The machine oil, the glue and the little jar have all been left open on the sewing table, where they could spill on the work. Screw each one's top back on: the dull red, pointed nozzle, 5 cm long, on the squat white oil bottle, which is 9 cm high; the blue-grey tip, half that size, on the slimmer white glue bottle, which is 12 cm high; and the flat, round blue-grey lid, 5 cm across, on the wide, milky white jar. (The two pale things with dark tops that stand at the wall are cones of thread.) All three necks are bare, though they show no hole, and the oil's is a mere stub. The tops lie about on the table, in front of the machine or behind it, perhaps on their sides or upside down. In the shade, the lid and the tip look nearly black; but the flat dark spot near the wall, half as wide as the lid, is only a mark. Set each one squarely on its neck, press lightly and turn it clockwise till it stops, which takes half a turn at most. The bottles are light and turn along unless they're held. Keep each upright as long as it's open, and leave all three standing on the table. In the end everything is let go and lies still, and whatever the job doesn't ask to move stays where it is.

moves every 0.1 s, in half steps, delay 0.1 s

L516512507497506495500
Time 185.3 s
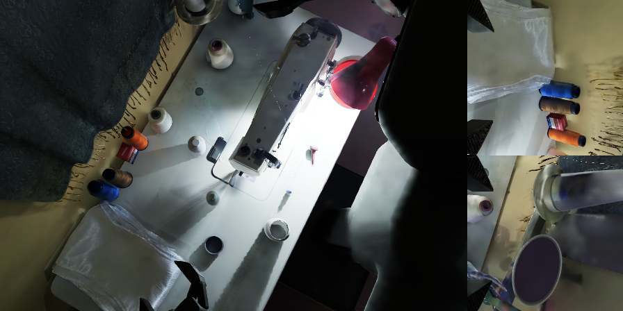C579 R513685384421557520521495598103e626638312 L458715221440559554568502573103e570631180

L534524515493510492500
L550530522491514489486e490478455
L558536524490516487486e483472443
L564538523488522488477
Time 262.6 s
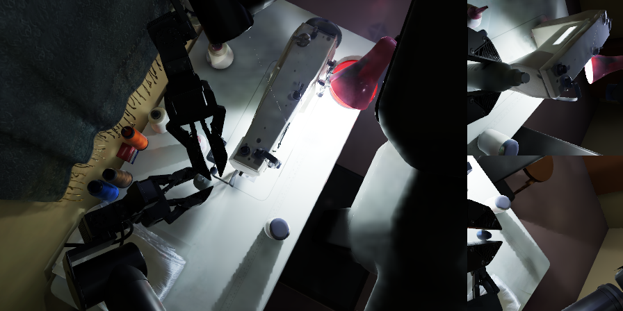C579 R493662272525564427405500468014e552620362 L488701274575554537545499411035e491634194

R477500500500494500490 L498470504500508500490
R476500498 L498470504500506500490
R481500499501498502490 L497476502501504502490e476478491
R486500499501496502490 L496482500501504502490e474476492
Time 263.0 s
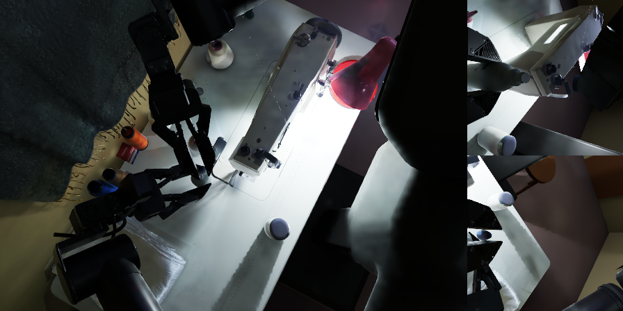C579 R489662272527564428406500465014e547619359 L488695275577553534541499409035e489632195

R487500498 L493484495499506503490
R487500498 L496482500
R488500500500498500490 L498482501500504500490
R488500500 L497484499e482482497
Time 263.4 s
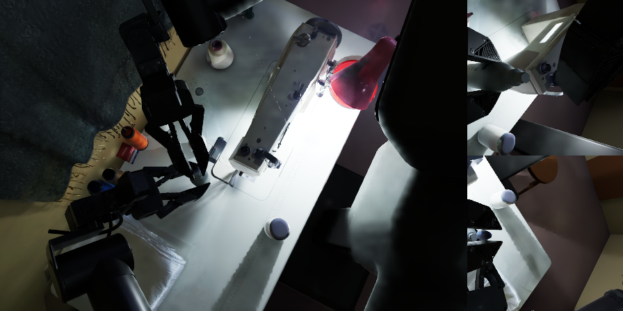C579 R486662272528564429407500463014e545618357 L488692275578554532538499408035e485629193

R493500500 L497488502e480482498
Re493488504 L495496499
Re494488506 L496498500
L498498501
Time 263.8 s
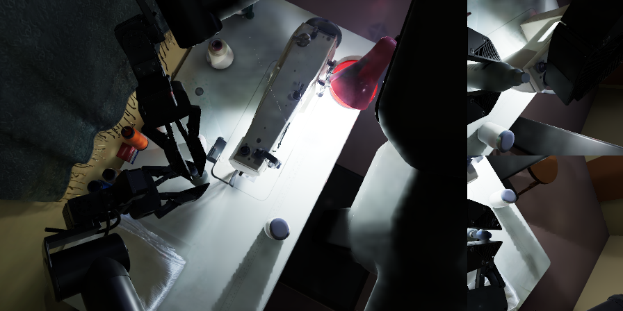C579 R486662272528565429407500463014e544617357 L488692275578554531538499407035e484627193

hold
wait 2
R499506498 L498498501499500503490
R501512497 L499500498496500505490
R502520496500498500490 L499500498496502505490
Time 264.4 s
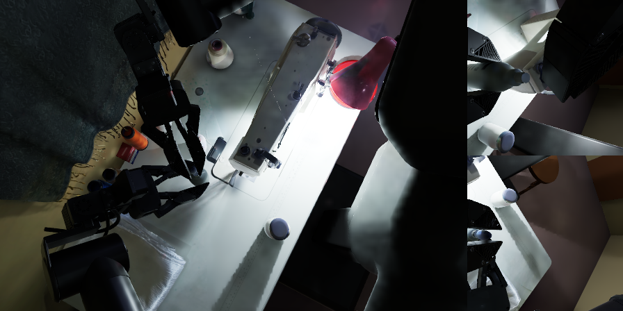C579 R485663272528565429407500463014e544617357 L487691275577556531538498407035e483627193

R503526494
R502526496 Le489488497
R502524496 Le488486495
R501522497
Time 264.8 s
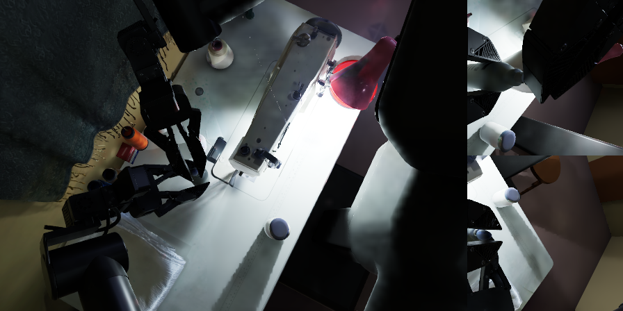C579 R485668272528565429407499462014e544619356 L487691275577557529537498407035e482625192

R502518496
R502516499
R500516500
R499514498
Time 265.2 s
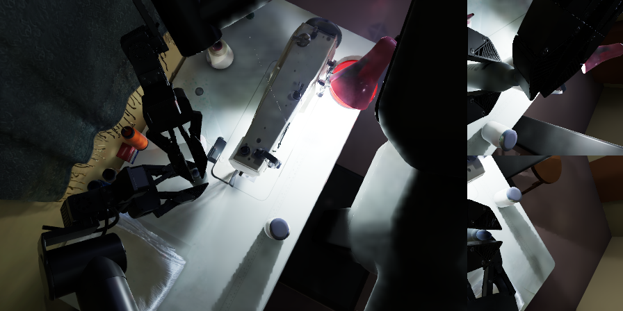C579 R486671272529564429407500462014e544619355 L487691275577557529537498407035e482625192

R499516498
R499510498e498494504 Le491490496
R499508498e499494505 Le492490498
R498504501 L498494504
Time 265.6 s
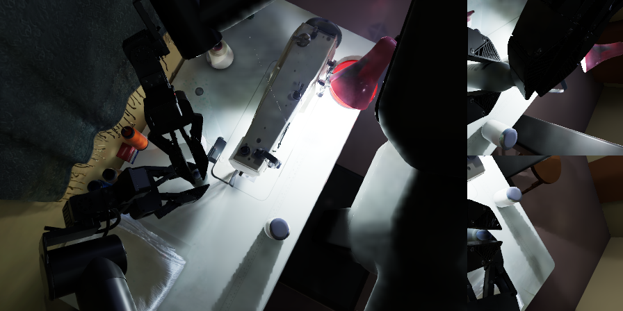C579 R486672271529564429408499462014e543619355 L487692274577557529537497407035e481624192

R498504501 L500496504
R500504500 L502498503
R500506500
R500504500
R500504500
R500504500
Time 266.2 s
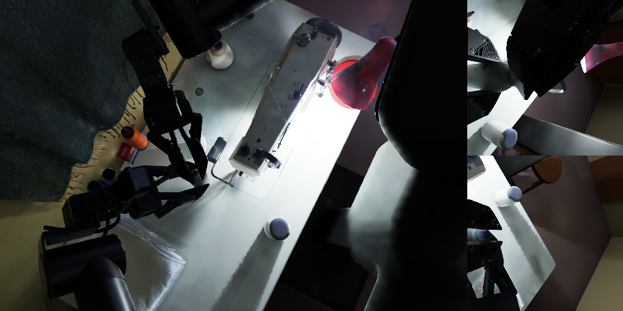C579 R486672271529564429408499462014e545619356 L487692274577557529537497407035e481623190

R500504500
R500504500
R500504500
R500504500
R500504500501514502490 L498498501500484500490
R501506502503528501490 L499498503500468500490
R504504500502530499490 L501500497500462500490
R508504498499528498490 L503500494500464500490
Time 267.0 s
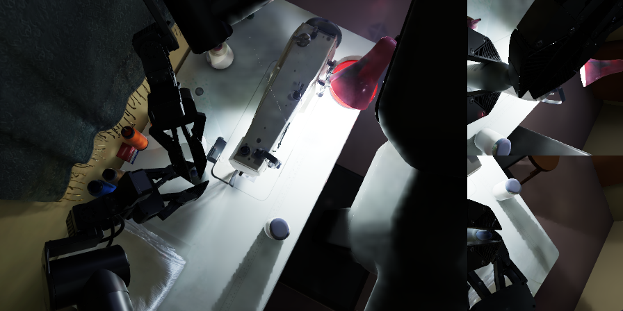C579 R485672272517565426403499477014e549620359 L487692276570557543554498416035e483621183

R505504497499530498490 L503500494499464498490
R505504497499530498490 L503502494499464498490
R507502496499528498490 L502502492499464498490
R508502498499528498490 L504502491499464498490
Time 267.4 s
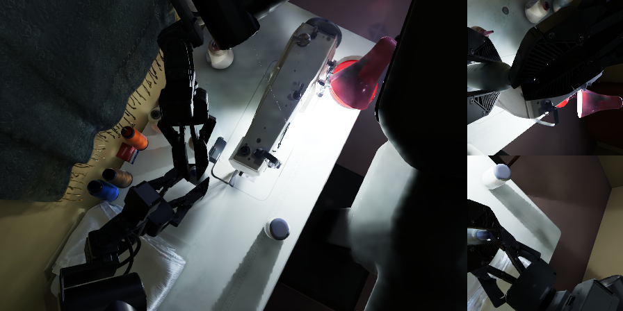C579 R484672272500565424400499499014e558622363 L486691276555557561575498434035e487616171

R508504498499530498490 L504504491497464499490
R508504498501530497490 L504504491497464499490
R510504497501528497490 L506504490498466501490
R508504498499528498490e545526490 L504504491500466500490e527478463
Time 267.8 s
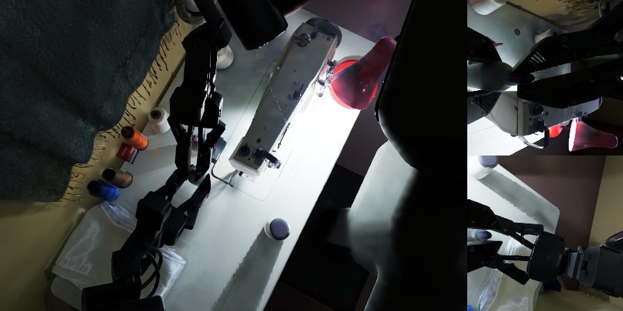C579 R483671272481565427403498524014e567625364 L485691277534557575591499460035e492610161

R508506498499530498490e545530485 L506504490499466498490e526480466
R508506498499532498490 L507506492496464498490
R509506499500530496490 L508506491497464499490
R507506500498530497490 L507504492500466500490
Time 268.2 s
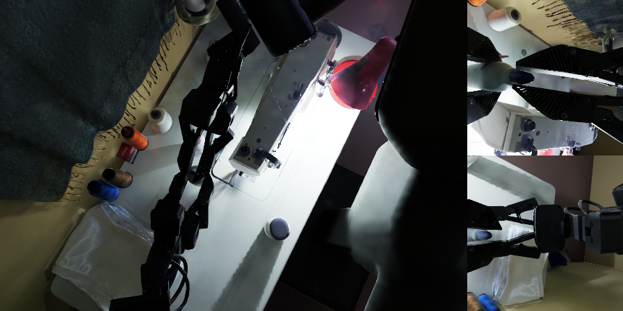C579 R483671272466565432410498543014e573630362 L484691277515557581599498483035e496606156

R506506499499530498490 L506506490499466498490
R507506500501530497490 L507506492497466499490
R507506500500530496490 L507508492497466499490
R507508500498530497490 L507508492497466499490
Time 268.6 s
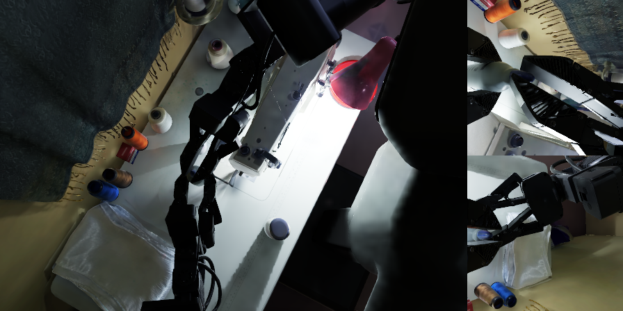C579 R482671272450564442423498564015e580636355 L483691277490556582599498513035e499605154

R507508500498530497490 L507508492497464499490
R507508500500530496490 L508508493499464498490
R507508500500530496490 L509508495499466498490
R505506501499532498490 L507508496500466500490
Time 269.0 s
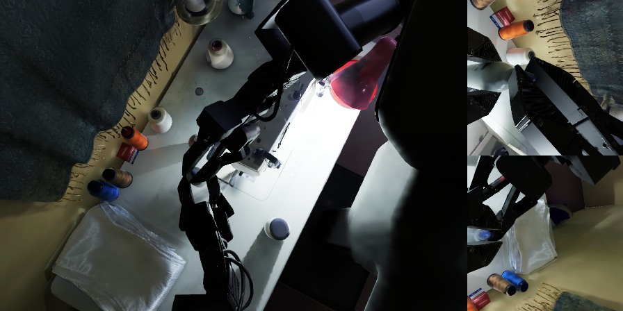C579 R482671272440565452436498577015e586642345 L483691276471557577593498536035e503608154

R505506501499532498490 L507506496500464500490
R505506501498530497490 L509508495499464498490
R504506502498530497490 L508506498499466498490
R504506502501532497490 L508506498500466500490e557552515
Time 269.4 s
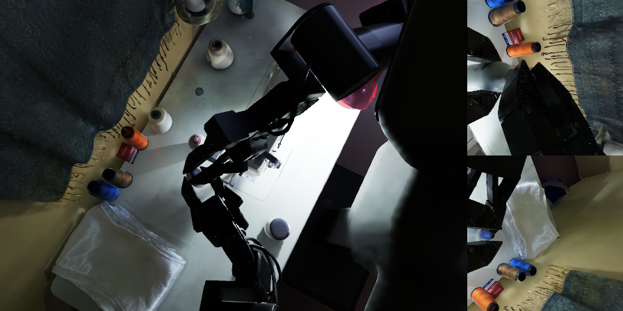C579 R482671272431564466455499589014e592646333 L482691275451557567580498560035e509615155

R505504501501520497522 L509506499500480500490e544534509
R504502500499506498522 L511506498499494498490
R501498502500500500519 L503504498
R498494501500500500508 L501508495
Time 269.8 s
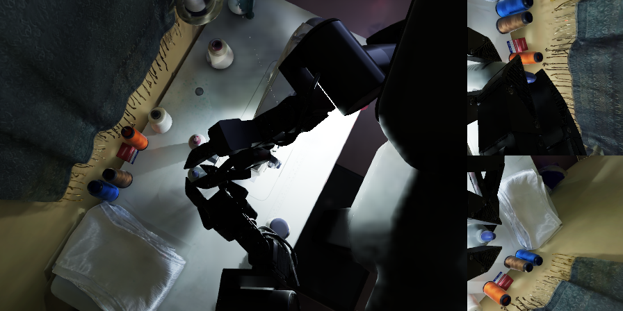C579 R483672272430565472463499593033e595648326 L483690276446556562574497567035e514620156

R516488507 L502508496
R528484512e523492524 L501508495
R533488513e526492529 L501506495
R517492513 L500504496
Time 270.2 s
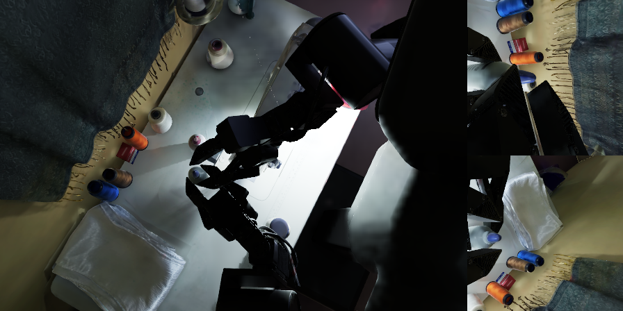C579 R488670274430566472463499593036e597647328 L483691276446557562574497567035e514620156

R510486506 L501502497
R509482504
R507480505
R504482502
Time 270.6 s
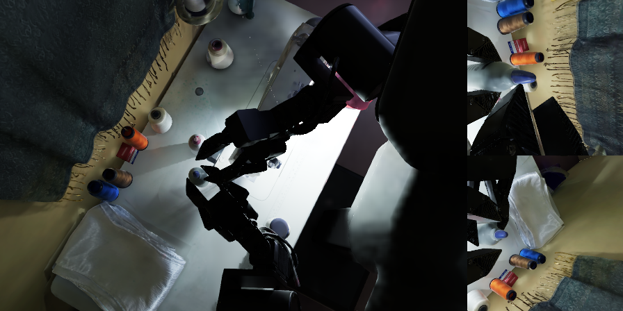C579 R490668275430566473462499593036e598647329 L483691276446557562574498567035e514620156

R504484502
R505484501e497498511
R505484501e496498514
R499488510
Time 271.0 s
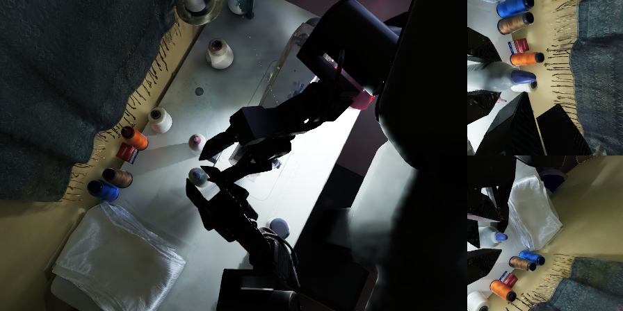C579 R491665275430566472462499593036e598647329 L483691275446557562574498567035e514620156

R499492505
R500496500
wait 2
L502526496497500499490
L507550492494500497490
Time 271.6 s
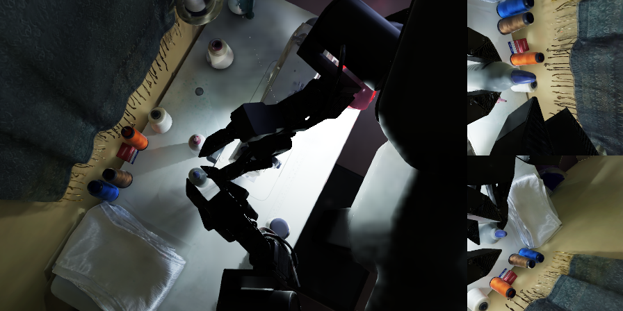C579 R491665276430565472463499593036e597647329 L483695274446558561574499567035e515621157

L512566488
L513568490
L514574487
L512546493
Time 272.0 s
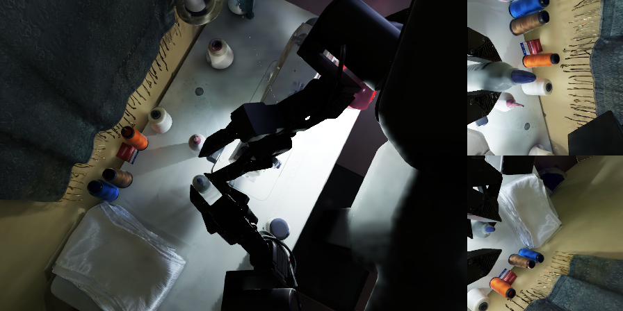C579 R491664276430565472463499593036e597647329 L485708272446559560574499567035e518625159

L510544494
L510556494
L515574486
L512546493
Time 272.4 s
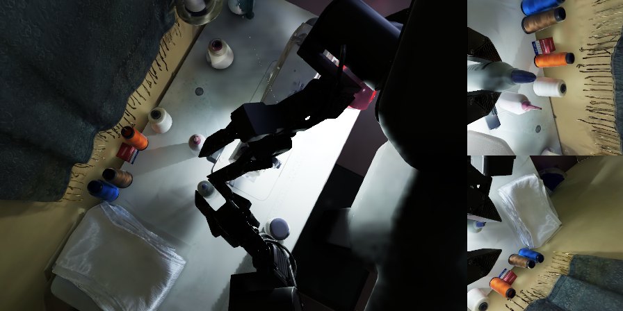C579 R491664276430565472463499593036e597647329 L487717270446559560574499567035e522628162

L510544494e530518515
L510556494e536526523
L513576486
L508546493
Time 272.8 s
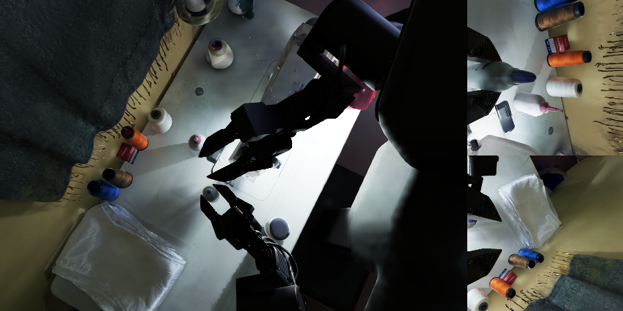C579 R491664276430565472463499593036e597647329 L489729268447559561575499567035e527633166

L503540501
L499550505
L499548503
L499528505
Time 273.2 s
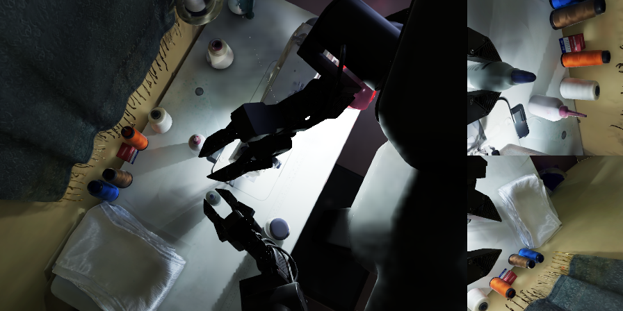C579 R491664276430565472463499593036e597647329 L489739267447560560574499567035e530637171

L498510508
L500502507
L500500504500500500534
L500500504499500498534
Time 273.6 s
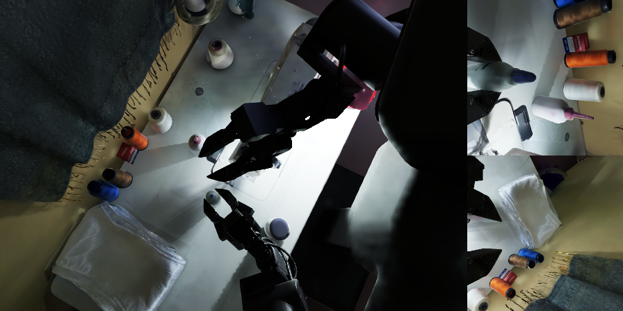C579 R491664276430565472463499593036e597647329 L489739267446559560574499567036e531638173

L500500504500500500531
L499496505502500499514
hold
hold
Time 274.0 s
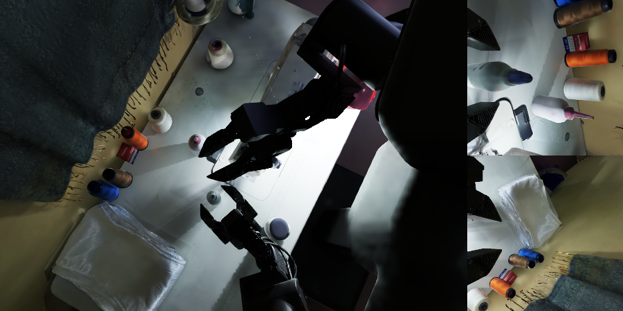C579 R491664276430565472463499593036e597647329 L489739268447560560574499567068e531638173

hold
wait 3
L508492491
L515482482
L528472468
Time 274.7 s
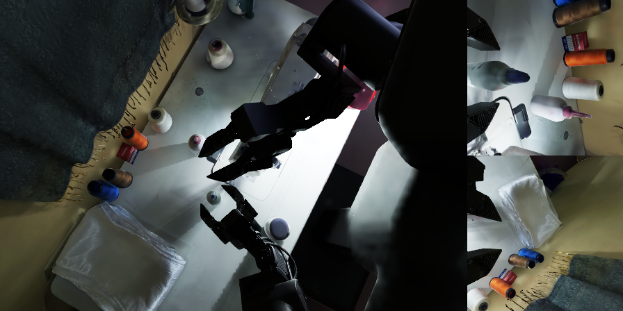C579 R491664276430565472463499593036e597647329 L490737267447559560574498567068e531636170

L535464461
L535456461e512462454
L533452465e511460455
L522446471
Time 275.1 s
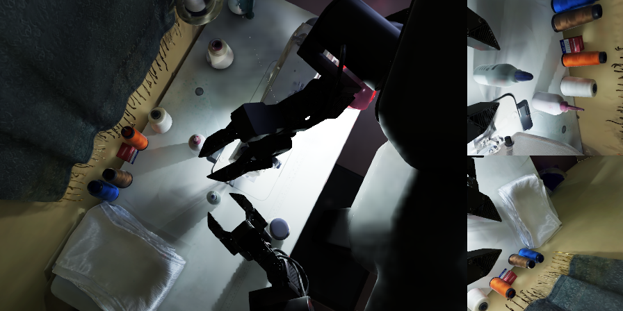C579 R491664276430565472463499593036e597647329 L496728261447559561574498567068e531630162

L519442477
L509464488
L505490493
L500500496
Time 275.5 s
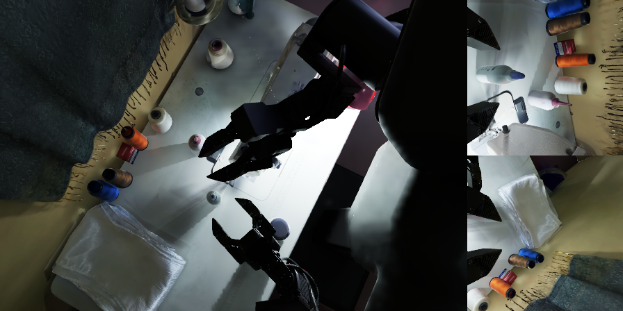C579 R491664276430565472463499593036e597647329 L498721258447560561575498567068e530625157

hold
hold
hold
hold
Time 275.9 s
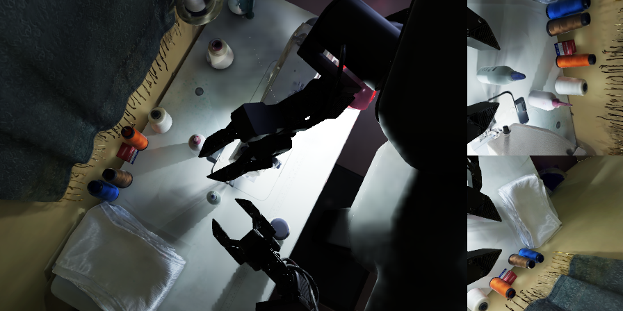C579 R491664276430565472463499593036e597647329 L498721258447560560574498567068e530625157

hold
hold
hold
hold
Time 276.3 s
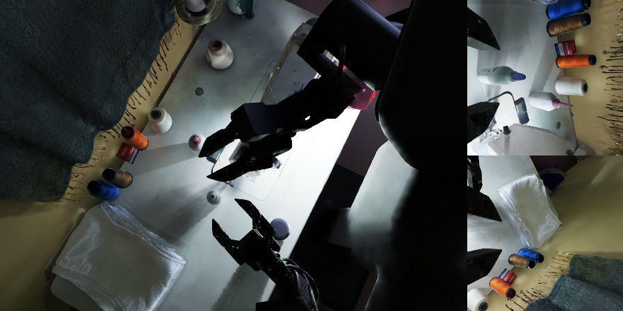C579 R491664276430565472463499593036e597647329 L498721258447560560574498567068e530625157

hold
hold
hold
hold
